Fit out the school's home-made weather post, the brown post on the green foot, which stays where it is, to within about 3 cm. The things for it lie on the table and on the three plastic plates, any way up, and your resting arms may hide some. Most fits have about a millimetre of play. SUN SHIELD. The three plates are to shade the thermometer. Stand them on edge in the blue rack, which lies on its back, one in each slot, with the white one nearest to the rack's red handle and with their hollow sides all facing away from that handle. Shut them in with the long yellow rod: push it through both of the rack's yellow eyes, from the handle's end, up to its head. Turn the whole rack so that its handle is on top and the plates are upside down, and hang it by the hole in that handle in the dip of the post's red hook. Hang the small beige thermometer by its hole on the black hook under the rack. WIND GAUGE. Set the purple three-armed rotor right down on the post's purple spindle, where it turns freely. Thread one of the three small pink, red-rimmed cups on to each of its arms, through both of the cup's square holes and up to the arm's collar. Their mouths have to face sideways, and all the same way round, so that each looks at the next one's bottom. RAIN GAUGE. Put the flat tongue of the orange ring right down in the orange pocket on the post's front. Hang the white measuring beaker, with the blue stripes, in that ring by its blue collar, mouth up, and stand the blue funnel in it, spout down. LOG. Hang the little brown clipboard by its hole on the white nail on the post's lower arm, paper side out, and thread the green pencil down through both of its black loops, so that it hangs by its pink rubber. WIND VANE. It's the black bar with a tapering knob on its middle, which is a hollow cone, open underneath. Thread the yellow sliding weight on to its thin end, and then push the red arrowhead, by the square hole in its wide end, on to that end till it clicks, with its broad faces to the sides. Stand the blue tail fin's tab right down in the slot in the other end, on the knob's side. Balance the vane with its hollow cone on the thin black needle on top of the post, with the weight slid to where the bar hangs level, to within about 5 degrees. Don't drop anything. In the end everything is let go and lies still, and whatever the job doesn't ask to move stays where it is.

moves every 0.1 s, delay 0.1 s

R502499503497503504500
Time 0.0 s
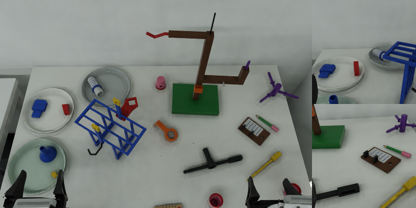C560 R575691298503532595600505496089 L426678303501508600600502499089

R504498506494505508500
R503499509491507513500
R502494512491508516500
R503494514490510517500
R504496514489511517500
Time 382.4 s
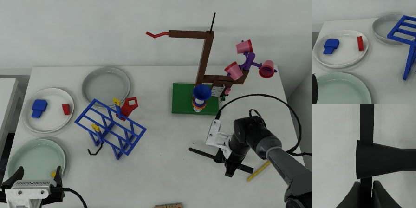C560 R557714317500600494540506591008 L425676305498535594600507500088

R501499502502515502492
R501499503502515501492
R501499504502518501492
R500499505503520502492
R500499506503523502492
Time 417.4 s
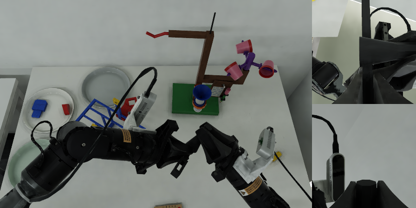C560 R522631311436460566543553573016 L517638299586551507547418533009

R502502501
R501503501
R501503501
R501502501
R501502501
R501502501
R501502501
R501502501
R501502501 L499499499500501500518
R501502501 L499499499500501500518
L500499499500500500514
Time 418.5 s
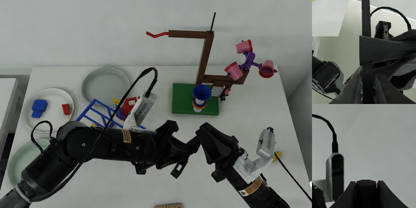C560 R523632311436461567544553573016 L517639298585552506548418532018

R499497500 L501498502
R499495499 L501499503
R499496499 L501499504
R499496499 L501499504
R499496499 L491491502501499499500
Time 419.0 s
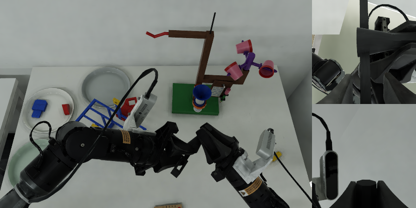C560 R523633311437462567544554572016 L516638298585552505548418532026

R499496499 L481483500502500499500
R499497499 L479484498
R499498499 L483490495
L489497495499502501500
L491500496498502502500
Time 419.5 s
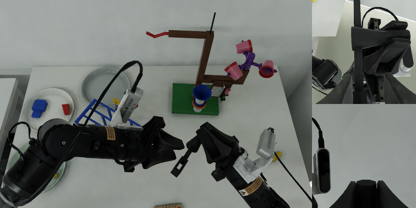C560 R523632311437461567544553572016 L510633298586550508546417531026

L492500497498502502500
L492499497
L494500497
L497501497
L499502497
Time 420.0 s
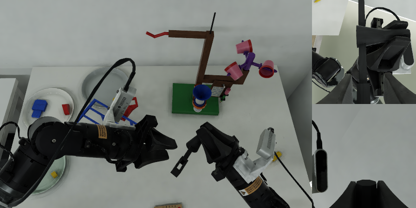C560 R523632311437461567544553572016 L507632298586551507547417532026

L500503497
L501503497
L501503498
L501503499
L500502500
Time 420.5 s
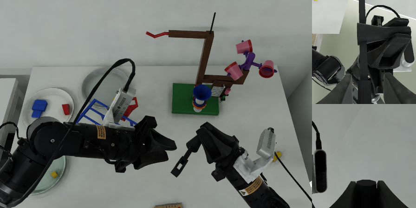C560 R523632311437461567544553572016 L507632298586551506547417531026

L500502500
L500502501
L501502501
L501502501
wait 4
R508503499501501501490 L491513503498496505500
R515506497 L482525505498493510500
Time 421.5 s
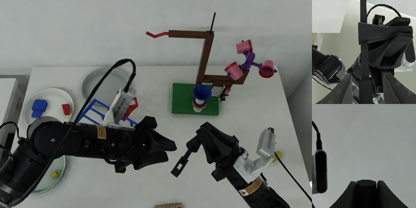C560 R523632311437461567544553572016 L507632297585552506548418532026

R516508497501501501490 L480526505498493510500
R515511498501502499490 L474526505500492512500
R515512500501503498490 L469527504500491513500
R516512501501504497490 L468527504500491513500
R517513503501505496490 L466529505500490514506
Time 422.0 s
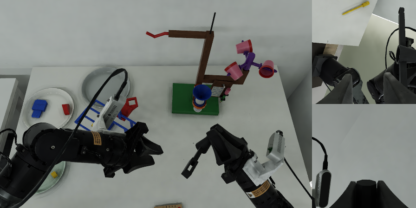C560 R529633311439458568545552573016 L499643299576564511555426539026

R518515505501506495490 L465531505500490515506
R517515505500507494490 L465530505500490515500
R516513508499508493490 L464531506500490515500
R514512512499508491490 L463532506500489516500
R514512515498509491490 L464531506500490516500
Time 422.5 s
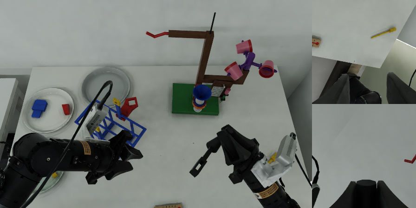C560 R535636312441460570554545571016 L487655301563576519562437547031

R514514518497509490490 L463531509500489516508
R514516521495509490490 L462532512501488516508
R514516522494509490490 L464530512502489515500
R515516521494509491490 L463530512502489515500
R517516522494509491490 L461530513502489516500
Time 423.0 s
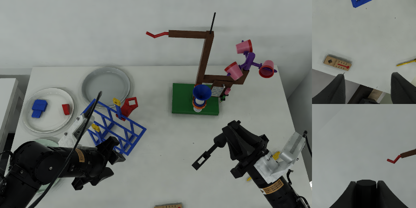C560 R539638315442467574565535567016 L475667303545586524566450556039

R518516522494509491490 L461530512501489516500
R518515522493509491490 L461532512501490517508
R519515522493509492490 L460533512500490518508
R520515522493509492490 L459534512500491519500
R518513518493508495490 L467525511500493515500
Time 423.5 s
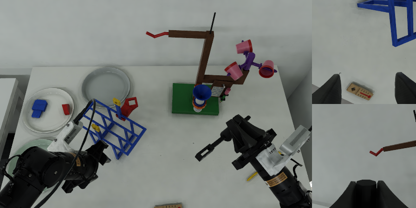C560 R543641320443477579574526561016 L463679305527592527566461565046

R518512517493507496490 L466526510500494516500
R519511518493507495490 L462528510500494518500
R521511520493508495490 L456533509500494521500
R520511519493507495490 L453534509501494522500
R521511519493507495490 L452533508501495522500
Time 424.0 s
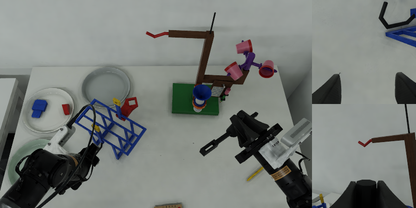C560 R546643324443486581579520559016 L452690307511596527565473571046

R521511518494508496490 L451532508501496523500
R519510517494507497490 L451531508500499523500
R518509516495507497490 L451531507500501524500
R517508515495507498490 L452529506500502524500
R516507513495507500490 L462519504500502519500
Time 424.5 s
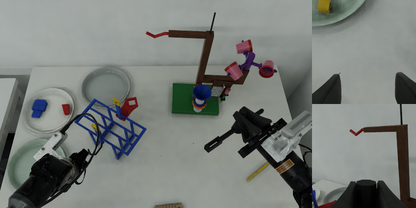C560 R549646328442495582581513558016 L439703308490596527565486574046

R515506511496507502490 L466515504499503518500
R515505511496507503490 L467513503499505517500
R515504510497507504490 L467513502498505517500
R514502509497507504490 L469511502499505516500
R514502509497507504490 L472509502499505515500
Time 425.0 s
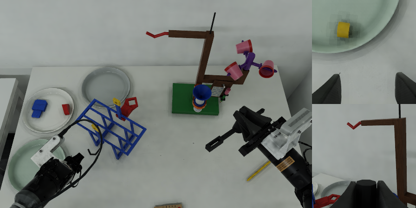C560 R550648329442499582581513557016 L431710309479594527568494573046

R512502508498507504490 L475506501499505514500
R509501506499505503490 L476504501498505514500
R506501504499503502490 L476502501498505513500
R502502501 L475502501498505514500
R500502500 L475502501499505514500
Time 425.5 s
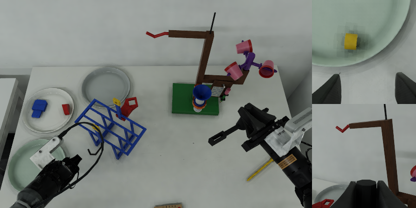C560 R553648331447498585584517552016 L427712310474593528570498572046

R499502499 L476502501498506514500
R499501499 L478500501499505512500
L481499500498504511500
L482498500498504510500
L483498499498504510500
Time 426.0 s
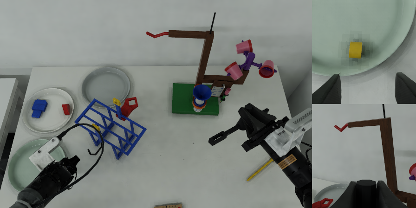C560 R553648331448499585584517552016 L425713310472592529571500571046

L483498499498504510500
L484498499498504510500
L486498500499503509500
L488498500499502508500
L492498500499502506500
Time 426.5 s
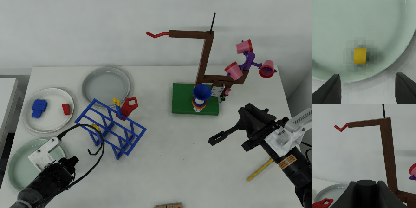C560 R553648331448499585584518552016 L422713311468590529573503569046

L495499500499501503500
L498499500
hold
hold
hold
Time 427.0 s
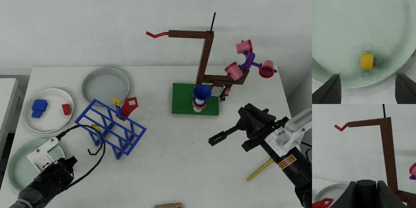C560 R553648331448499585584518552016 L421713310465589529573507568046

hold
L498503503505503499494
L495506505509505498493
L493512506510506498488
L494514507509505498492
L497511506506504498500
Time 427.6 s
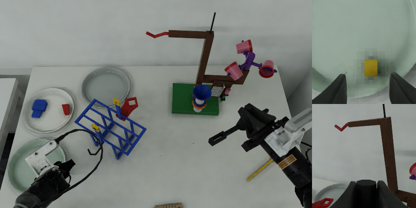C560 R553648331447499585584518552016 L418716311466587535576503565035

L499511506504502498500
L499511506502501498500
L499511505
L499509505
L500506503
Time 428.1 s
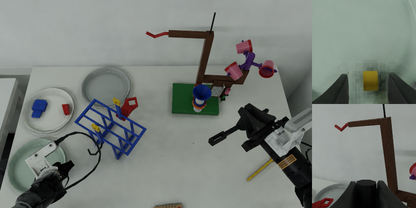C560 R553648331447499585584518552016 L417720313468586540579501562033

L500506502
L499507502
L498508502
L499506502
L500504501
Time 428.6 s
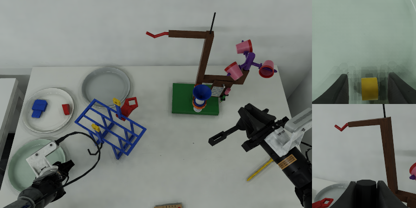C560 R553648331447499585584518552016 L416723315469586540579500561033

hold
hold
hold
hold
hold
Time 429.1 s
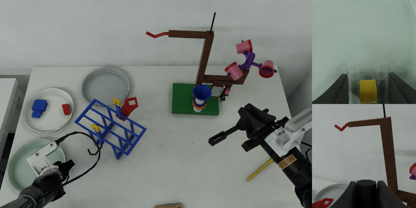C560 R553648331447499585584518552016 L416724315469586540579500561033

hold
hold
hold
L500499499500499499474
L501499499501499499474
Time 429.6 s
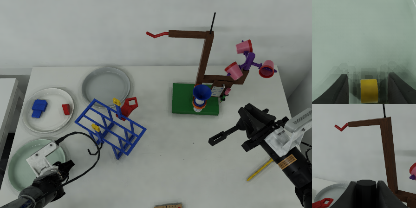C560 R553648331447499585584518552016 L416724315469586540578499562027

L501499499501499500487
L501499500500500500494
L500499501500501500494
L500499501500501501494
L500499501
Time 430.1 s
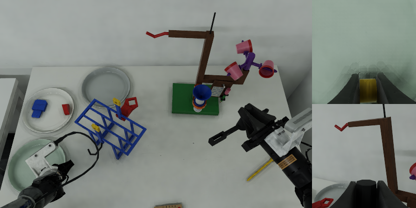C560 R553648331447499585584518552016 L416724314469587539577499563014

hold
L499485503502500500490
L498471505503499501490
L499468504502498500490
L500473502501496498490
